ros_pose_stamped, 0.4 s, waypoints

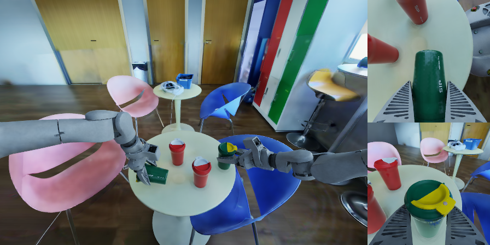R 610 -193 93, 65 53 -54, 63 -78 0, 92. L 503 179 76, 16 -19 -97, -96 18 -19, 84. Base. Camera 48 25 662, 84 0 -54, 0 -100 0
right_pose: {position: {x: 0.6104, y: -0.1933, z: 0.0934}, orientation: {x: -0.827, y: -0.293, z: -0.452, w: 0.160}}
right_gripper: {position: 0.0918}
left_pose: {position: {x: 0.5030, y: 0.1792, z: 0.0765}, orientation: {x: -0.629, y: 0.768, z: -0.123, w: 0.003}}
left_gripper: {position: 0.0844}
base: {forward: 0.0000, left: 0.0000, turn_left: 0.000}

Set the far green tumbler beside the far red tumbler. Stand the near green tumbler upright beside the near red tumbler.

right_pose: {position: {x: 0.6114, y: -0.1896, z: 0.1004}, orientation: {x: -0.823, y: -0.303, z: -0.450, w: 0.166}}
right_gripper: {position: 0.0814}
left_pose: {position: {x: 0.5059, y: 0.1750, z: 0.0837}, orientation: {x: -0.604, y: 0.784, z: -0.140, w: 0.021}}
left_gripper: {position: 0.0731}
base: {forward: -0.0001, left: 0.0000, turn_left: 0.000}
